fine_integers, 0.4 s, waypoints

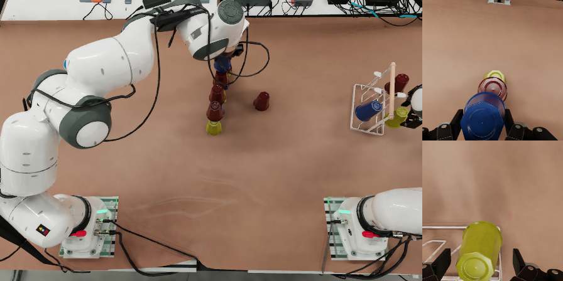R 361 -696 150, 1 -9 -100, -96 27 -4, 82. L 594 -6 203, 33 3 -94, 10 -100 0, 58. Camera -52 24 1048, 33 2 -94, 0 -100 -2
36082,-69576,15029,18723,-24635,1214,8205,59399,-616,20264,-30782,-1540,-5247,5835

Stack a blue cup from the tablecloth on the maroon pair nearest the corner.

36607,-69542,14394,18816,-24763,1029,8244,59788,-826,20074,-30738,-1573,-5415,1833
